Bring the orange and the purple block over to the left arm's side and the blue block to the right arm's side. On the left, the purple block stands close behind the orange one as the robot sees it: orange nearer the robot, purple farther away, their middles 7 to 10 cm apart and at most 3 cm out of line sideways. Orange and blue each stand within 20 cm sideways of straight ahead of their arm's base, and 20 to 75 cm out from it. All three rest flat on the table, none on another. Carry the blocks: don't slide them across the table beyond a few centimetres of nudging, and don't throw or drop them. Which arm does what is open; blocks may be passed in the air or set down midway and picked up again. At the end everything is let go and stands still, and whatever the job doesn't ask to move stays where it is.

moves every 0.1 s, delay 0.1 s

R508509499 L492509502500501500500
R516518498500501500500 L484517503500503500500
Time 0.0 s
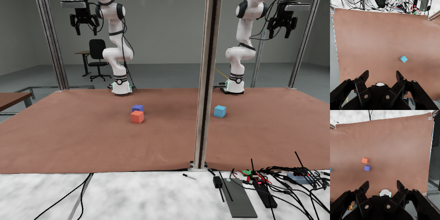C523 R392502520500600509400499504089e398459628 L659506519500600506401501490088e662459632

R524528496 L476527505500505500500
R531535495499503500500 L470533507499506500500
R534538496498504500500 L468535510499507500500
R535538498498505500500 L468535513498507500500
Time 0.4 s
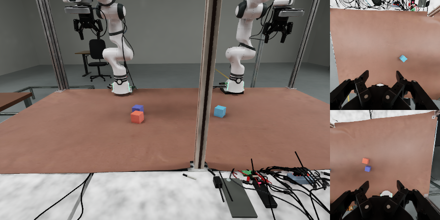C523 R398509518499600509400499505089e399459628 L652514519500600507400501494088e661459632

R534536501498505499500 L469533516498508501500
R533535502498505499500 L470532517498509501500
R533534503497505499500 L471531517498510501500
R533534503497506499500 L470532516497511502500
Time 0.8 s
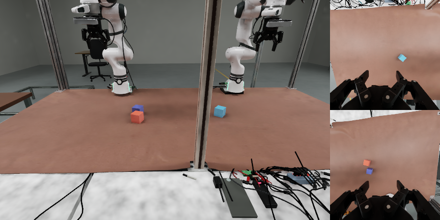C523 R407521516498600509400498508089e400459628 L643525520502600506400501502088e659459634

R533534504497506498500 L470532516497511502500
R533534504497506498500 L471533516498511502500
R532533504497506498500 L471533516498512502500
R532534504497506499500 L471532515498512502500
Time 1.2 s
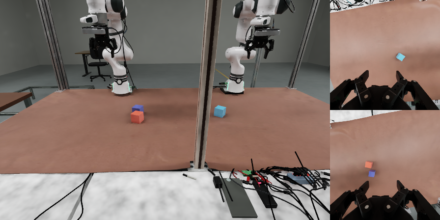C523 R416532515499600507401498512089e401459628 L634535522502600505401501513088e658458636

R532534503497507499500 L471532515498512502500
R532535502498507499500 L471532514498513502500
R531536500498507499500 L472533514498513502500
R531537498498506498500 L472534513498513502500
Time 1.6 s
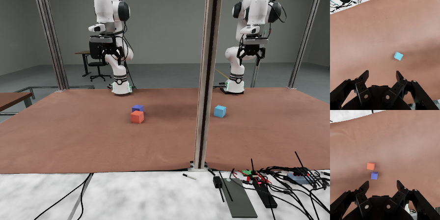C523 R424543515499600505401498516089e402459628 L626546525502600504403501524088e656458636

R531539497498506498500 L473535512498513502500
R531539497498506498500 L472535510498512502500
R530539497498506499500 L473537509499512502500
R530539498498507499500 L473538507499512502500
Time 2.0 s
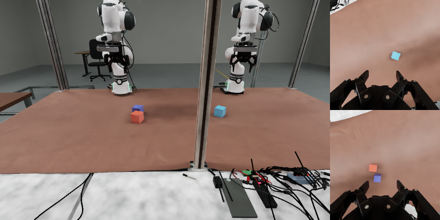C523 R432555514499600504402499521089e404460625 L618556528502600502406501535088e655458636

R529539498498506499500 L474539506499512502500
R528539497498506499500 L474539506499512501500
R526540497498506499500 L476539506499512501500
R525540497498506499500 L477539505498512500500
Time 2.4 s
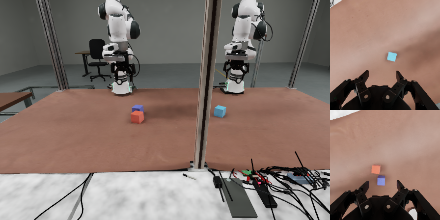C523 R440567513500600502403499525089e406462620 L609567530500600502411499545088e654459632

R524541497499505500500 L479540504498512499500
R524541497499505500500 L481541503498511499500
R523541497498505500500 L482541503498511499500
R521542496498504500500 L483542502498510499500
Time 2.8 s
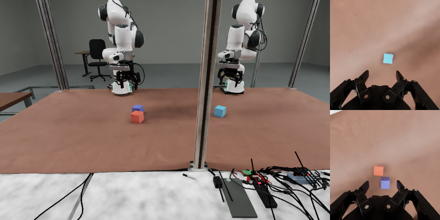C523 R447579512501600502404500529089e408464615 L602579531499600502415498553088e653461627

R518543497498504501500 L484543502498509499500
R515541497498503501500 L486541502498508499500
R510530497498503502500 L490531501498506499500
R508526498 L493526501498503499500
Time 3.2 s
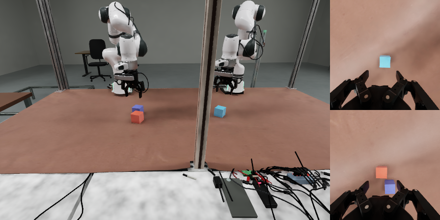C523 R453592512502600502405501532089e411467608 L597592532499600502420498560088e651464620

R506521498 L495522500498502498500
R505519498 L497519500498501498500
R504517498 L497518500
R503513498 L498513499
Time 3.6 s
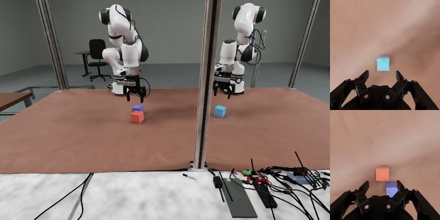C523 R455599511501600501405501533089e413470604 L595598533499600502421498562088e651466615

R502511498 L499512498497500499500
R502509498 L500510498497499499500
R502509499 L501510498497499498500
R502509499 L502510499498500498500
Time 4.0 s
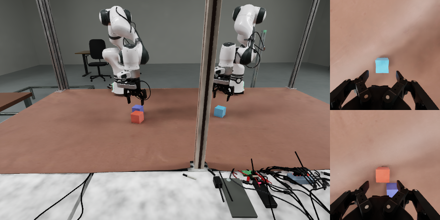C523 R455603511501600501405501533089e413471602 L594602533498600502421497562088e650468613

R501510499 L501511500
R501509499 L501509499
R501506499 L501507499497500498500
R500503499 L501504498497499498500
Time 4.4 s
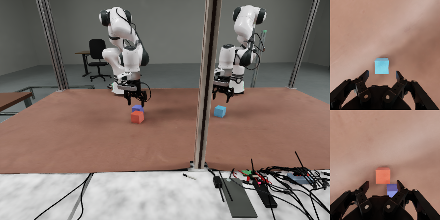C523 R455605511501600502405501533089e414472601 L594605533498600502421497562088e650469611

L501502498497499498500
L502501499
L502500498
hold
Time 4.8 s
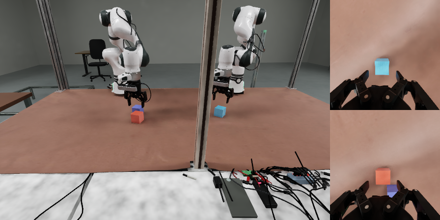C523 R455606511501600501406500533089e414473601 L594605533499600501421499561088e650469611

hold
hold
L502499501
L502499501
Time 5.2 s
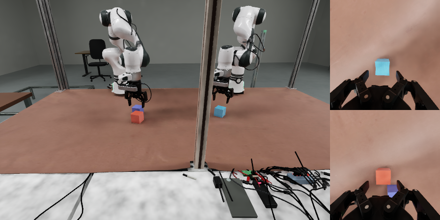C523 R456606511500600500406500533089e414473601 L594606533500600500421500561088e649469611

L501499501
L501498501
L501498501
L501498501
L501498501
L501498501
L501498501
hold
